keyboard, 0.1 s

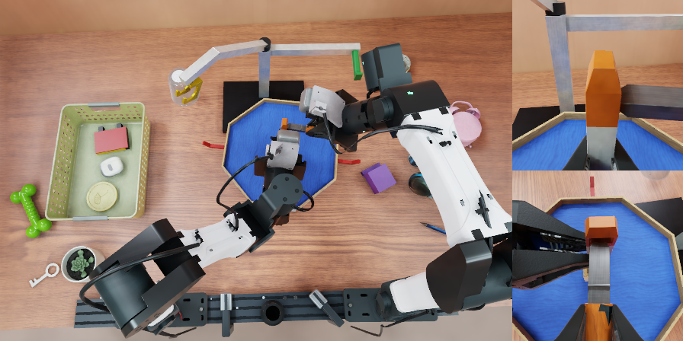R 105 674 311, -65 75 14, 19 -3 98, 15. L 48 718 319, 12 15 98, 99 0 -12, 12. Camera 895, -1 95 32, 100 1 0

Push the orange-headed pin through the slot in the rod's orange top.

R> r1 x15 L> a2 x12
